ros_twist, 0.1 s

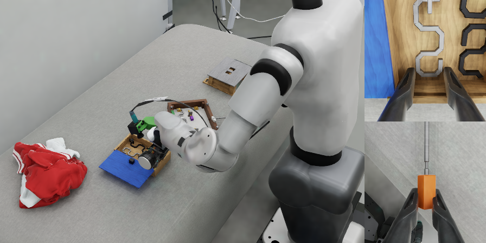R 124 -149 3, 49 36 -80, 70 -71 10, 12. L 272 182 8, 25 -6 -97, -2 -100 5, 25. Camera -232 934 895, 38 -67 -64, -87 -50 1

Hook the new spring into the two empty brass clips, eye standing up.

right_twist: {linear: {x: 0.000, y: 0.000, z: 0.000}, angular: {x: 0.00, y: 0.00, z: 0.00}}
right_gripper: {position: 0.000}
left_twist: {linear: {x: -0.001, y: -0.004, z: 0.007}, angular: {x: 0.00, y: 0.00, z: 0.00}}
left_gripper: {position: 0.031}
